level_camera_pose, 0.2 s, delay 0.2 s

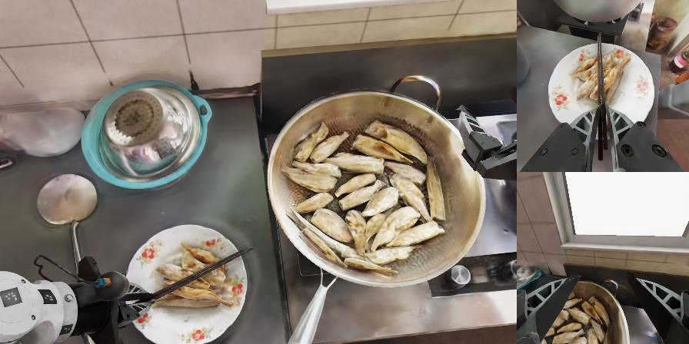R 310 514 355, -29 24 93, 96 2 29, 82. L -172 744 143, 51 82 26, 44 0 -90, 12. Camera 801, 0 90 44, 100 0 0
R577629339471524593596502529082 L457686286551582526544500410012

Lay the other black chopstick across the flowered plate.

R576627339452535581583490554082 L452675288551583524541502409030
